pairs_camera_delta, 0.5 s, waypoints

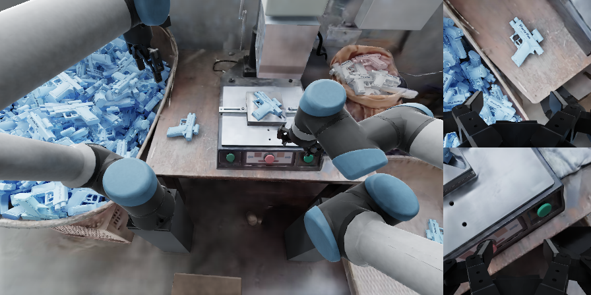R 241 1 650, 16 34 93, 84 45 -31, 64. L -224 -231 627, -2 59 80, 72 57 -40, 85. Camera 1169, 0 -58 -82

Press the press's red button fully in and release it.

R: position x=-36 y=+71 z=+51 rotation rx=+6.3 ry=+0.6 rz=-6.4 grip=+1 | L: position x=+0 y=+0 z=+0
